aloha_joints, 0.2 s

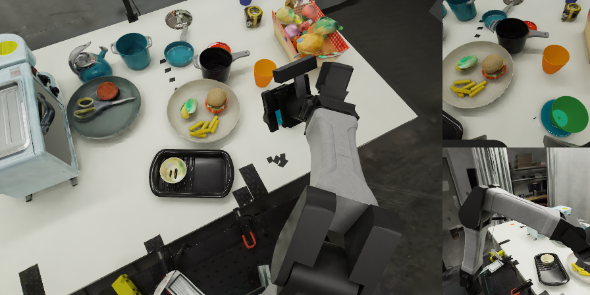R joints -45 114 88 -26 -33 -34, 392 -295 182, 75 2 -66, 1 -100 -2, 74. Camera 149 0 758, 36 -18 -91, -46 -89 0
[-0.793, 1.992, 1.531, -0.454, -0.581, -0.594, 1.00]

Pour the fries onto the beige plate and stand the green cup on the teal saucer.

done
